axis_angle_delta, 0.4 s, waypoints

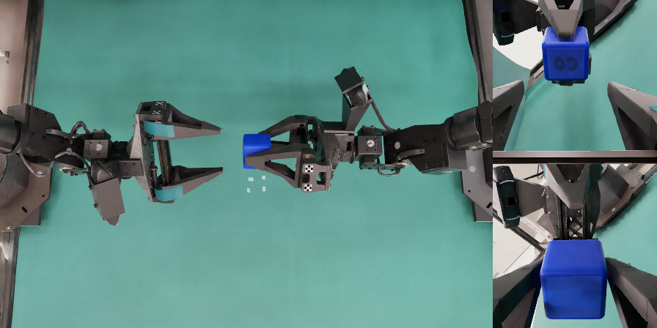R 1 -2 158, 1 100 0, 70 0 -72, 39. L 1 66 158, 0 -100 0, -71 0 -71, 62. Camera -155 5 778, 22 1 -98, -1 -100 -2

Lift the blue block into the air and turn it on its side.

right position: 0.2 0.1 0.1; rotation: 0.74 -0.01 -0.68 0.3; gripper: 2.5
left position: 0.1 -0.5 0.0; rotation: 0.09 -0.16 0.98 0.1; gripper: 6.3
